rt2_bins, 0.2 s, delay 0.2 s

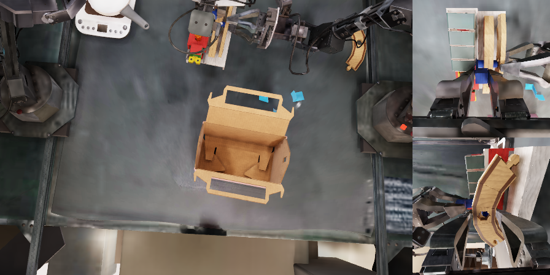R 200 -23 116, 15 99 1, 2 0 -100, 34. L 197 23 158, 1 -2 -100, -14 -99 2, 18. Camera -259 20 928, 20 0 -98, 6 -100 1

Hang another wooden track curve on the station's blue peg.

0 129 127 129 128 128 128 255 128 128 128 128 128 128 255
